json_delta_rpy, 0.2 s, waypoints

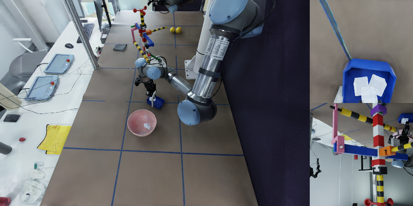R 446 -220 479, 47 86 -22, -88 48 1, 44. L 410 378 63, -27 17 -95, -35 -93 -6, 20. Camera 360 1117 1016, 3 -58 -82, -100 -4 -2

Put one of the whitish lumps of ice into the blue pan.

{"right": {"position": {"x": 0.4, "y": -0.4, "z": -0.7}, "rotation": {"roll": 0.0, "pitch": 0.0, "yaw": -0.1}, "grip": 0.51}, "left": {"position": {"x": -0.1, "y": -0.2, "z": -6.6}, "rotation": {"roll": 0.2, "pitch": -0.4, "yaw": -0.6}, "grip": 0.00}}
